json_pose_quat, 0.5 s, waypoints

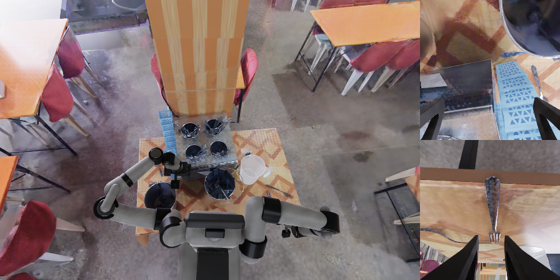R 175 -388 58, 52 10 -85, -19 98 0, 26. L 307 188 268, 1 1 -100, -2 100 1, 89. Camera -121 23 1398, 50 0 -87, 4 -100 2
{"right": {"position": [0.175, -0.388, 0.058], "rotation": [0.273, -0.093, 0.957, 0.025], "gripper": 0.026}, "left": {"position": [0.307, 0.188, 0.268], "rotation": [0.004, -0.010, 1.000, 0.003], "gripper": 0.089}}

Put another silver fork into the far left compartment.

{"right": {"position": [0.166, -0.389, 0.014], "rotation": [0.271, -0.116, 0.955, 0.030], "gripper": 0.027}, "left": {"gripper": 0.090}}
